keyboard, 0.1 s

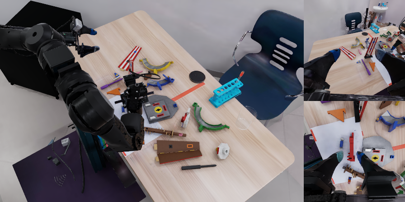R -74 1007 699, -14 91 39, 94 0 33, 37. L -235 860 925, 94 26 22, 23 0 -97, 94. Camera 1094, 1 82 57, 100 -1 0

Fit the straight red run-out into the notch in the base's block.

R> d1 f1 s1 x1
